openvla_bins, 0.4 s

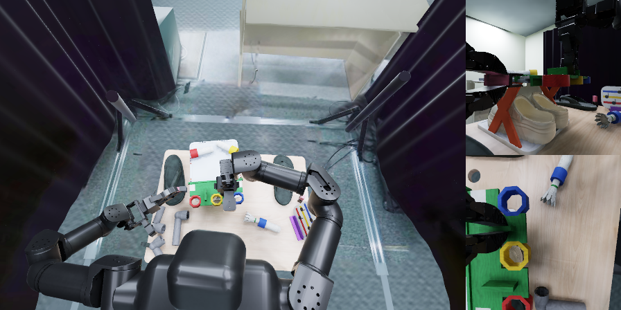R -26 170 1073, -1 45 89, -100 7 -5, 8. L -264 163 1102, 83 -50 25, -2 43 90, 18. Camera 1233, 1 -44 -90

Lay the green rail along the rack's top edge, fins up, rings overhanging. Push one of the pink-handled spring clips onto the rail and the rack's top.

127 127 127 128 127 128 0 134 128 127 129 128 123 0
